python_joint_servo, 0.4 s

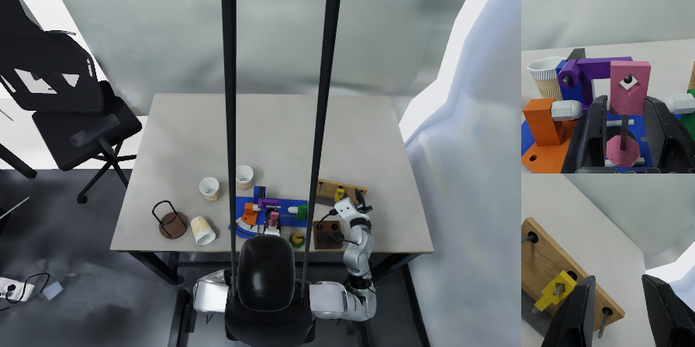R joints -7 -37 -19 -41 -12 46 30, 331 -261 194, 98 2 -18, 14 -71 69, 31. L joints -22 19 -64 -20 -17 11 66, 276 -15 111, 100 -10 0, -10 -99 -4, 25. Camera -117 3 1061, 51 3 -86, 3 -100 -2
right.servo_j([-0.126, -0.642, -0.337, -0.714, -0.210, 0.798, 0.529])
right.gripper.move(0.031)
left.servo_j([-0.383, 0.325, -1.125, -0.344, -0.299, 0.196, 1.145])
left.gripper.move(0.025)

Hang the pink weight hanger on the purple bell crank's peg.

right.gripper.move(0.032)
left.servo_j([-0.386, 0.263, -1.120, -0.218, -0.282, 0.107, 1.142])
left.gripper.move(0.012)
